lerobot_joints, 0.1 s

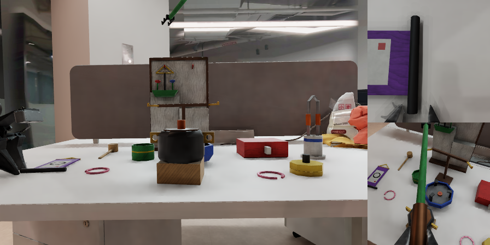R joints 54 68 73 -32 27 14, 280 -57 333, 82 37 -44, 40 -92 -1, 14. L joints 21 139 112 -70 35 105, 441 354 12, 6 -59 -81, -99 -12 1, 23. Camera -32 -14 118, 100 3 -3, 3 -100 -2
{"right_j1.pos": 54.2, "right_j2.pos": 68.5, "right_j3.pos": 72.6, "right_j4.pos": -31.7, "right_j5.pos": 27.3, "right_j6.pos": 13.6, "right_grip.pos": 16, "left_j1.pos": 21.1, "left_j2.pos": 138.9, "left_j3.pos": 112.1, "left_j4.pos": -70.4, "left_j5.pos": 34.6, "left_j6.pos": 105.4, "left_grip.pos": 26}

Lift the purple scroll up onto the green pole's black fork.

{"right_j1.pos": 54.2, "right_j2.pos": 68.5, "right_j3.pos": 72.6, "right_j4.pos": -31.7, "right_j5.pos": 27.3, "right_j6.pos": 13.6, "right_grip.pos": 0, "left_j1.pos": 21.0, "left_j2.pos": 139.0, "left_j3.pos": 112.4, "left_j4.pos": -70.1, "left_j5.pos": 35.0, "left_j6.pos": 105.0, "left_grip.pos": 27}
